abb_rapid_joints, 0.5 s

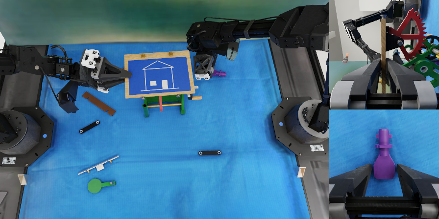R joints -35 31 6 -7 77 165, 233 -189 19, -13 -40 -91, -95 31 0, 38. L joints 40 -7 56 59 -66 55, 96 95 232, -21 -98 0, 1 0 -100, 6. Camera -207 3 771, 36 -1 -93, -3 -100 0
T_ROB_R: MoveAbsJ [-35.1,31.1,6.3,-6.6,76.7,165.4], vmax, fine, tool0;
T_ROB_R: g_MoveTo 38.5;
T_ROB_L: MoveAbsJ [39.7,-7.0,55.7,59.0,-66.2,55.2], vmax, fine, tool0;
T_ROB_L: g_MoveTo 5.8;

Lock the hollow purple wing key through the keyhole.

T_ROB_R: MoveAbsJ [-35.1,29.5,5.5,-6.5,79.2,165.1], vmax, fine, tool0;
T_ROB_R: g_MoveTo 18.7;
T_ROB_L: g_MoveTo 0.0;
